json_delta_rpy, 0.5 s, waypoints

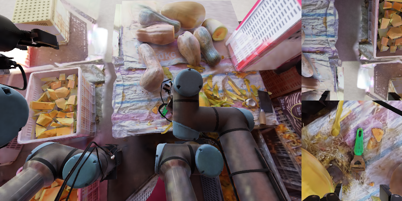R 297 -161 195, 24 -13 -96, 54 84 2, 62. L 377 302 471, 49 0 -87, -1 100 0, 88. Camera 70 -1 800, 33 -5 -94, -6 -100 3

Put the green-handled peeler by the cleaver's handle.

{"right": {"position": {"x": -6.9, "y": 17.0, "z": -140.3}, "rotation": {"roll": 0.7, "pitch": 3.5, "yaw": -9.7}, "grip": 0.66}}
